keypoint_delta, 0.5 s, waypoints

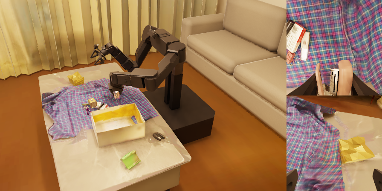R -397 962 1907, -79 54 -29, -43 -15 89, 99. L -190 1059 1562, -1 99 14, 98 -2 19, 40. Base. Camera 1200, 0 56 83, 100 0 0

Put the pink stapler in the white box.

R500500500 L576451331479503500492497487 B500500500
